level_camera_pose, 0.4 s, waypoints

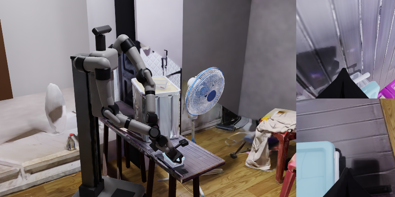R 187 949 1516, 52 81 28, 44 3 -90, 0. L 101 966 1658, 49 86 10, 79 -50 36, 0. Camera 993, 0 34 94, 100 0 0
R547737629552581528544503410000 L525742665549586510579450536000

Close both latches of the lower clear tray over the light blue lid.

R544739632547581536548511413000 L527738660550586510578450537000
